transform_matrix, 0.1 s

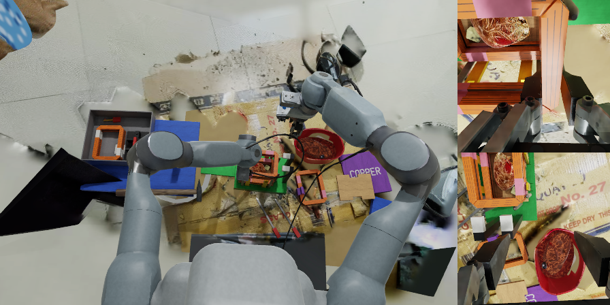R 583 -183 332, 0 9 -100, 100 -5 0, 64. L 520 -22 156, 25 -1 -97, 5 100 0, 16. Camera 71 31 1518, 33 1 -95, 6 -100 1
right matrix: 0.053 0.999 0.003 0.583 0.995 -0.053 0.087 -0.183 0.087 -0.002 -0.996 0.332; gripper: 0.064
left matrix: -0.966 0.051 0.255 0.520 0.049 0.999 -0.012 -0.022 -0.255 0.001 -0.967 0.156; gripper: 0.016

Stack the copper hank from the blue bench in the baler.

right matrix: 0.052 0.999 0.003 0.583 0.995 -0.052 0.087 -0.183 0.087 -0.002 -0.996 0.331; gripper: 0.063
left matrix: -0.966 0.053 0.253 0.519 0.053 0.999 -0.010 -0.021 -0.254 0.004 -0.967 0.123; gripper: 0.000
